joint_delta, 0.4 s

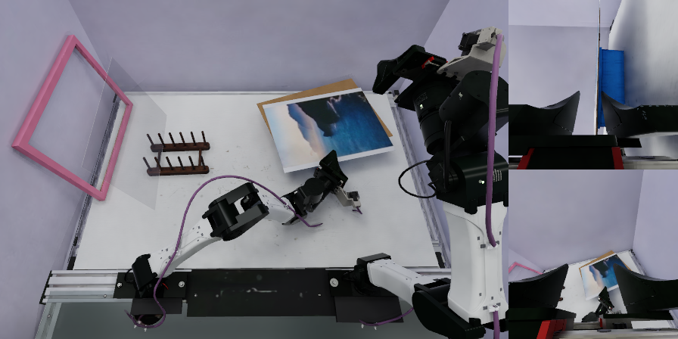R joints 12 63 103 -39 15 18, 291 -278 541, 100 -5 2, -4 -95 -30, 93. L joints -64 153 100 57 -21 91, 381 -254 92, 73 -68 4, 3 -3 -100, 43. Camera -161 11 946, 51 0 -86, -1 -100 0

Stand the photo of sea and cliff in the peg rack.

L503506502483513502501
